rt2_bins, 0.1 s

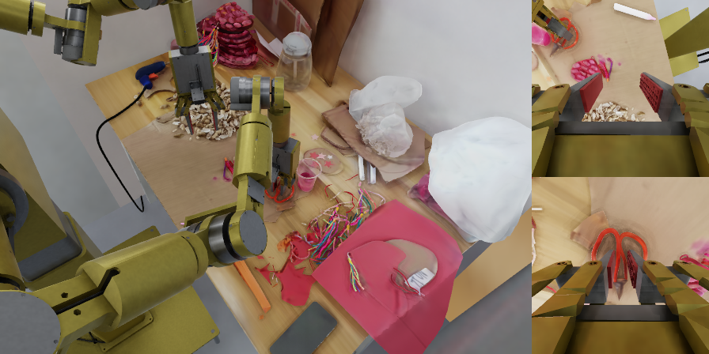R 552 -148 7, 4 2 -100, -45 89 0, 17. L 447 36 152, -8 -19 -98, -93 38 1, 54. Camera 182 -609 857, 34 48 -81, 81 -58 0

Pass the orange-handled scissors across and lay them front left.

0 124 131 137 130 127 139 221 128 128 128 128 128 128 90
